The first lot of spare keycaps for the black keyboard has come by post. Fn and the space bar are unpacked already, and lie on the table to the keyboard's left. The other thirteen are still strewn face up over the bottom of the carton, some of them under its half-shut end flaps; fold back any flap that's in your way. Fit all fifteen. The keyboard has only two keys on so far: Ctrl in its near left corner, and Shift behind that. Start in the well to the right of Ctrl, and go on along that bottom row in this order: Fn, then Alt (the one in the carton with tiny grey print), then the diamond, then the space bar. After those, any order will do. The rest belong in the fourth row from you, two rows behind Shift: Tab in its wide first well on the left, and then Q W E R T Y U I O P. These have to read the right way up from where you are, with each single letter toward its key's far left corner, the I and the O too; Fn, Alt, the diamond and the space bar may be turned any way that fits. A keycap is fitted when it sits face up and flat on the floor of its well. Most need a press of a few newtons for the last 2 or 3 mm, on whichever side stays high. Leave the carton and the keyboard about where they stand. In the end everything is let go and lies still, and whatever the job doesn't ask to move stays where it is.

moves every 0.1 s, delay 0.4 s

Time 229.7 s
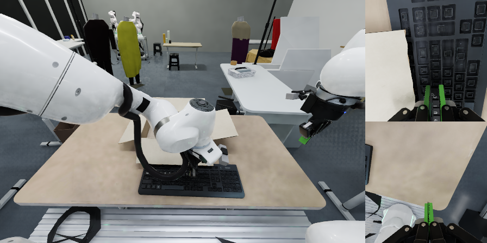C537 R612594344500600500594500534000e598517226 L511637338500600505498505400014e419516287

hold
L499501500
L499502500
L499503501
L500504501
L501505501
L501506500
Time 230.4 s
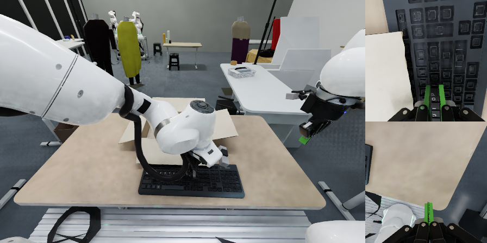C537 R612594344500600500594500534000e598517226 L511638338500600505498505400014e419516287

L501504500
L500503500
L500502500
hold
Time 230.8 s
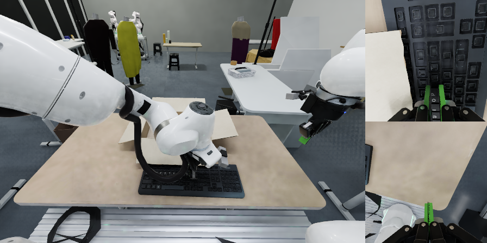C537 R612594344500600500594500534000e598517226 L511639338500600505498505400014e419516287

hold
hold
hold
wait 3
L500499500500501500514
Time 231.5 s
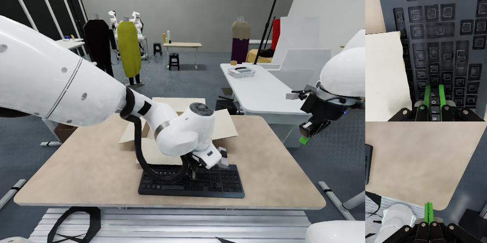C537 R612594344500600500594500534000e598517226 L511640338500600505498505400014e420516287

L500497500500501500508
L500494500500500500508
L500492500
L500493500
L500497499
